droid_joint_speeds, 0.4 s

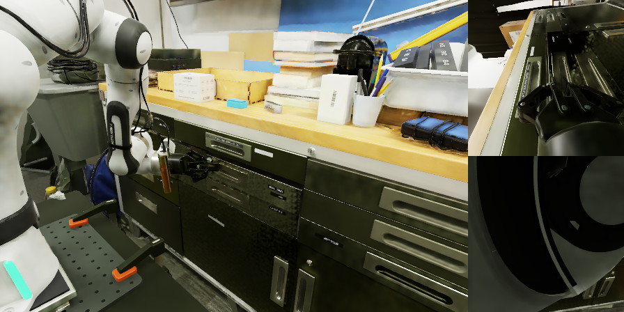R joints 29 68 13 -93 -95 75 74, 577 139 152, 55 -83 3, 9 2 -100, 22. Camera 6 -491 535, 67 64 -38, 69 -72 1

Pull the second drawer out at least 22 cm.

[0.01, -0.05, 0.05, -0.15, 0.06, -0.05, 0.11, 1.00]
